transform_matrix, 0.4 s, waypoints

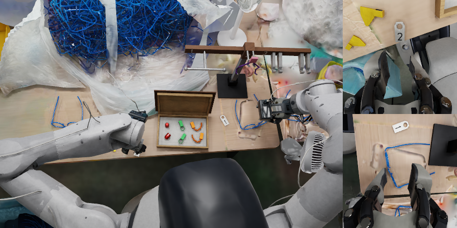R 422 -286 120, 6 57 -82, 99 8 13, 39. L 279 196 81, -2 0 -100, -27 -96 0, 35. Camera 45 54 1144, 34 0 -94, 2 -100 0
right matrix: -0.144 0.988 0.061 0.422 0.819 0.084 0.568 -0.286 0.556 0.132 -0.821 0.120; gripper: 0.039
left matrix: 0.962 -0.272 -0.020 0.279 -0.272 -0.962 0.001 0.196 -0.019 0.005 -1.000 0.081; gripper: 0.035

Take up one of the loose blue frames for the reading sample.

right matrix: -0.296 0.934 -0.200 0.411 0.865 0.350 0.360 -0.297 0.407 -0.066 -0.911 0.080; gripper: 0.040
left matrix: 0.962 -0.271 -0.020 0.279 -0.271 -0.963 0.000 0.196 -0.020 0.005 -1.000 0.081; gripper: 0.036
